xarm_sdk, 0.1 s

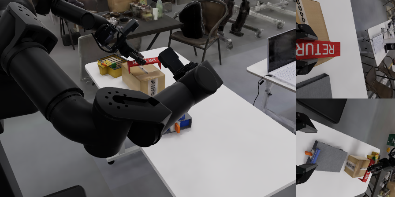R 436 -180 232, 0 70 -71, 94 24 24, 68. L 502 226 182, 72 -11 -68, -20 -98 -4, 43. Camera 39 -869 761, 34 75 -56, 91 -42 0
right.set_servo_cartesian([436.1, -179.7, 232.3, 161.3, -41.2, 117.2])
right.set_gripper_position(546)
left.set_servo_cartesian([502.0, 225.8, 182.3, -176.2, -46.9, -14.0])
left.set_gripper_position(347)

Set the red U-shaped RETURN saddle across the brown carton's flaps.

right.set_servo_cartesian([436.2, -179.8, 232.2, 161.3, -41.2, 117.1])
right.set_gripper_position(543)
left.set_servo_cartesian([508.0, 243.4, 180.6, -178.1, -46.1, -6.6])
left.set_gripper_position(209)
